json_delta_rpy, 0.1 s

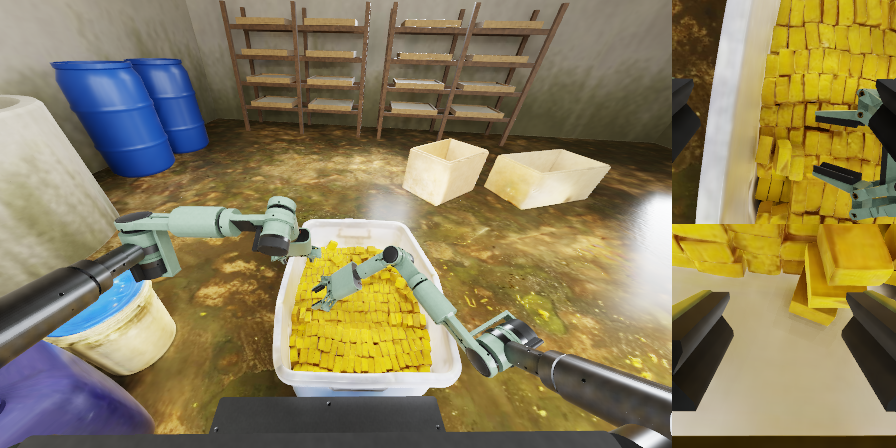R 589 53 315, 5 70 -71, -99 -5 -11, 51. L 624 105 473, 42 2 -91, 8 -100 1, 74. Base. Camera 102 -2 1027, 79 -2 -61, -1 -100 2

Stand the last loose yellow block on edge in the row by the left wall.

{"right": {"position": {"x": 7.9, "y": -14.6, "z": 2.5}, "rotation": {"roll": -3.5, "pitch": -7.6, "yaw": 4.0}, "grip": 0.76}, "left": {"grip": 1.00}}
